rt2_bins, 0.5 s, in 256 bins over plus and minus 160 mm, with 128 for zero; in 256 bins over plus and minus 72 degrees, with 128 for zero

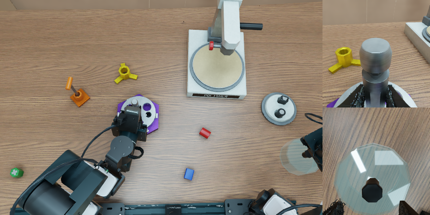R 157 -404 113, 8 -18 -98, -91 -41 0, 49. L 307 111 97, 95 -21 -22, -21 -98 2, 18. Camera 26 45 903, 33 -1 -94, -3 -100 1

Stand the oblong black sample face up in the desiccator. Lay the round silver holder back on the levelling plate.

0 128 128 128 128 128 128 113 127 129 121 129 130 128 255
